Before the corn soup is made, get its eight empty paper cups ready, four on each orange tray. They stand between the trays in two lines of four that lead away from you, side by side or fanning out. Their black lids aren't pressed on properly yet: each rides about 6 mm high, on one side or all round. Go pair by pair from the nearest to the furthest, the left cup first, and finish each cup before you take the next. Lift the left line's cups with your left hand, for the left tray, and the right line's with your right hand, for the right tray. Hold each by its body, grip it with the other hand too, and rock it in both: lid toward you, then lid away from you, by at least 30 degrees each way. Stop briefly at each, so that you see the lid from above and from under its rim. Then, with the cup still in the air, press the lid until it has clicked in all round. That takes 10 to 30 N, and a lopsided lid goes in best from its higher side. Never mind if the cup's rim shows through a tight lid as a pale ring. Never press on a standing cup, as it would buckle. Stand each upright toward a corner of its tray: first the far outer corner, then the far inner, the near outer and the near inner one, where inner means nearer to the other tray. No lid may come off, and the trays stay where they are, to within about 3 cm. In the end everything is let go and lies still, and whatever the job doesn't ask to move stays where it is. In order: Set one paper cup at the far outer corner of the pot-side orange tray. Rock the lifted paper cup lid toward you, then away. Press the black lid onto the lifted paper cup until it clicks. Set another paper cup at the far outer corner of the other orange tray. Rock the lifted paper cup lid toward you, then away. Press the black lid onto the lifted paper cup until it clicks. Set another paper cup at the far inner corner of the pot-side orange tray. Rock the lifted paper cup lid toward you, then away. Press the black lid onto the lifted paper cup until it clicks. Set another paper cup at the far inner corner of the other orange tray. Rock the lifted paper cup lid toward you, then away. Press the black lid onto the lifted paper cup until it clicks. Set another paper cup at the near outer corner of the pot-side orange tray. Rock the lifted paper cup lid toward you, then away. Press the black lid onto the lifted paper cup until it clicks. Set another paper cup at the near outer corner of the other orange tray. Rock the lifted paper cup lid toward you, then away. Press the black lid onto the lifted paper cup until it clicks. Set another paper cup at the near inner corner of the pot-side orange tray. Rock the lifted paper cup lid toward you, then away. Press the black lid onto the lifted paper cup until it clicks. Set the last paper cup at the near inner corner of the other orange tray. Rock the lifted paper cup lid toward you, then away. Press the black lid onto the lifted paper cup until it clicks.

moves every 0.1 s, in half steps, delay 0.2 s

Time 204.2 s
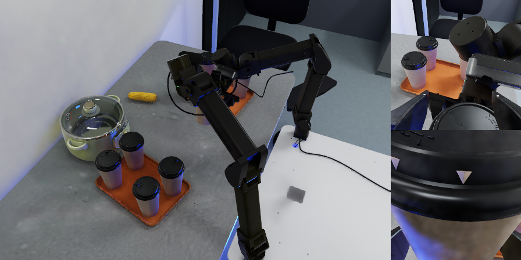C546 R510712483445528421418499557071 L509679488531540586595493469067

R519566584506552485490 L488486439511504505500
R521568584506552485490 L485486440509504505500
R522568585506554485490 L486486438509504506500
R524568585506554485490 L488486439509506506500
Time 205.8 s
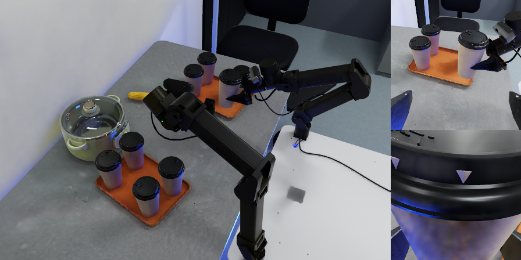C546 R532733529404528500500502600071 L500680461531537587595496468088

R540574590500556485490
R540576590500554485490
R525584577500554485490
R514584564501552488490
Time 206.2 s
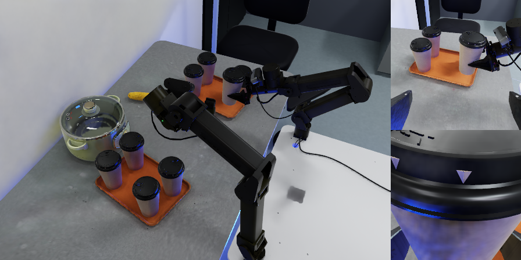C546 R536740541407529523525503597071 L500679461531537588595497468088

R514566547501542488490
R518554540503538490490
R518558532503536488490
R523564531502536486490
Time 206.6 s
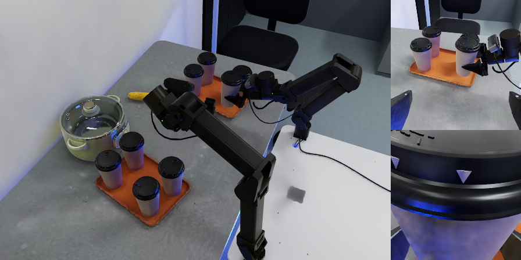C546 R535748548413530540543504590071 L500679461531537588595496468088

R525552530504532486490
R526546528504530486490
R527544524504526486490
R529544522502522486490
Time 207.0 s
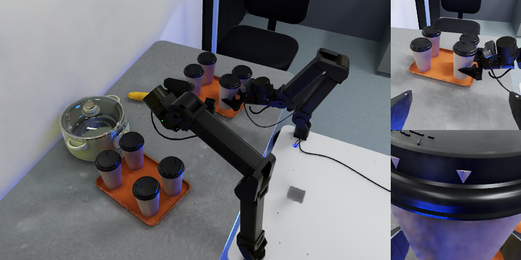C546 R533754549418530548552505586071 L500679461531537588595496468088

R532544521502518484490
R532544521502516484490
R532544519504516485490
R532542519504516485490
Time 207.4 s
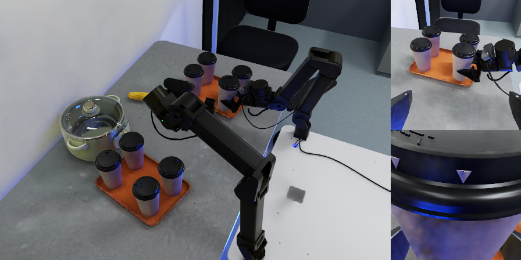C546 R533756550419530550554506584071 L500679461531537588595496468088

R532538519504516485490
R530534519503516482490
R532534519503516482490
R532536519503516482490
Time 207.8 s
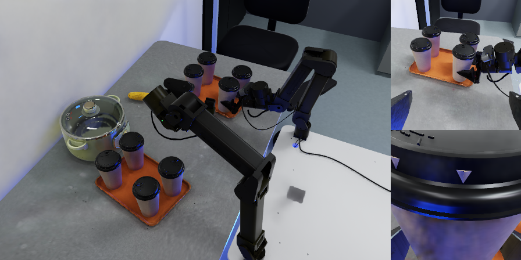C546 R533758550419529550554506584071 L500679461531537588595496468088

R533536517503516482490
R533534517503516482490
R527526516504514486490
R518516511503510490490
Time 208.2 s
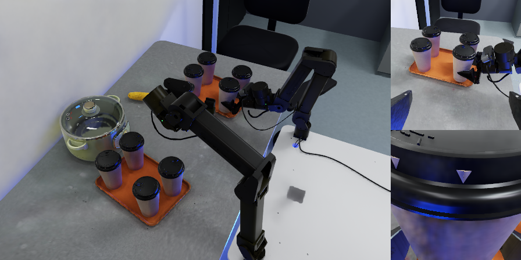C546 R535760551421532553557504582071 L500679461531537588595496468088

R509506506502506494490
R505502504
R503502503
hold
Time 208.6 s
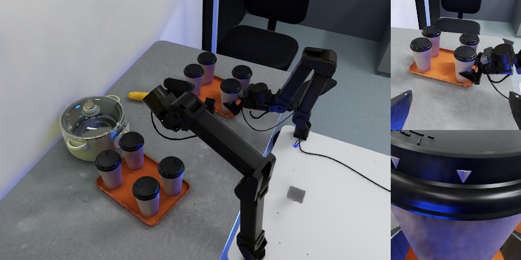C546 R537762552425535556560501580071 L500679461531537588595496468088

hold
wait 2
R500500500500500500518
R500500500500500500518
R500500500500500500516
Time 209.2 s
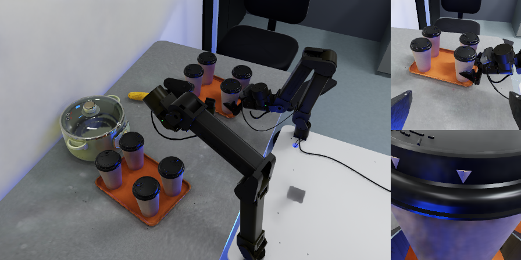C546 R537762552425535556560501580072 L500679461531537588595496468088

hold
hold
hold
hold
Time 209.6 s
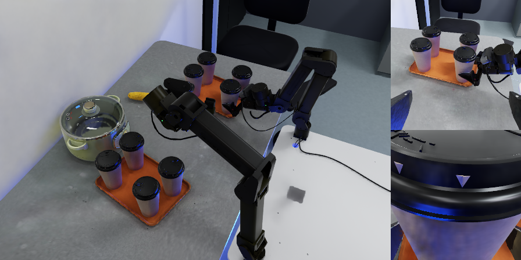C546 R537762552425535556560501580087 L500679461531537588595496468088

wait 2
R521490483
R542480468
R557482459
R561488459
R555484465498502493500
R549478472498502493500
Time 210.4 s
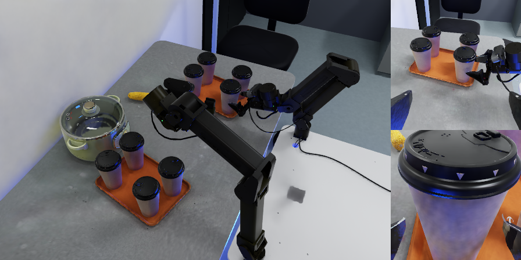C546 R544756546423531556560501580087 L500679461531537588595496468088

R537454479498502493500
R527430485498502493500
R519454493498502493500
R511490499498502493500
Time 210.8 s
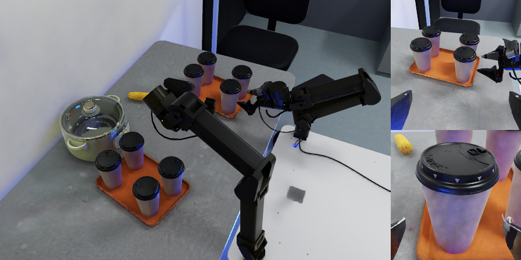C546 R551747541423532556559501580087 L500679461531537588595496468088

R506510500
hold
hold
hold
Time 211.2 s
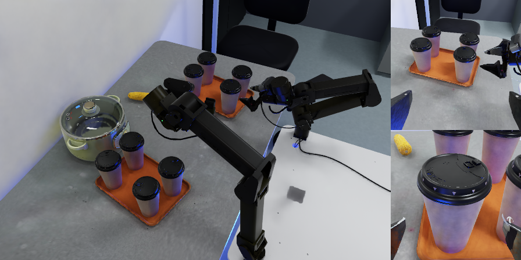C546 R553743540425535556560500580087 L500679461531537588595496468088

hold
hold
hold
hold
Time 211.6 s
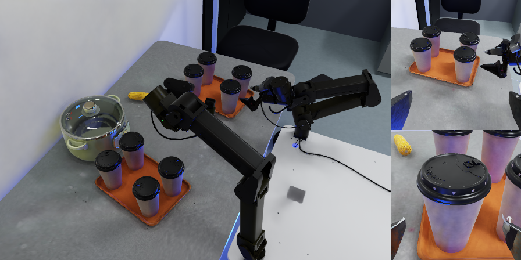C546 R553743540425535556560500580087 L500679461531537588595496468088

hold
hold
hold
hold
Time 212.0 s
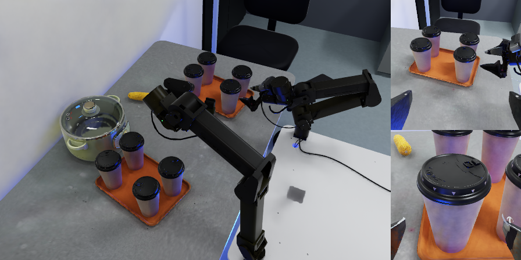C546 R553743540425535556560500580087 L500679461531537588595496468088

hold
hold
hold
hold
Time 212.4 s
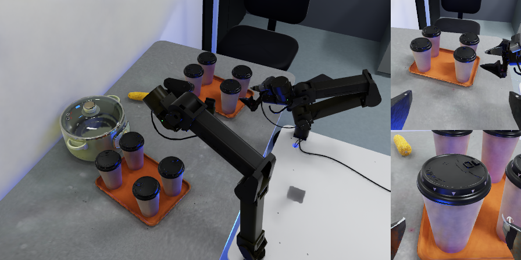C546 R553743540425534556560501580087 L500679461531537588595496468088

done
